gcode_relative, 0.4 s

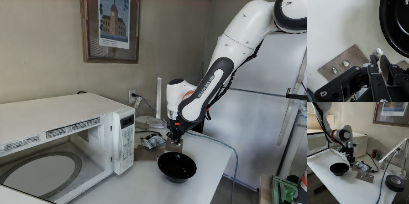R 509 -90 106, 1 -26 -97, 24 94 -25, 14. Camera 197 563 522, 58 -77 -27, -79 -61 6

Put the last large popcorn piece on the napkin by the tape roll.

G91 G1 X39.3 Y-39.8 Z-15.8 A1.5 B-0.2 C2.0 S14.0
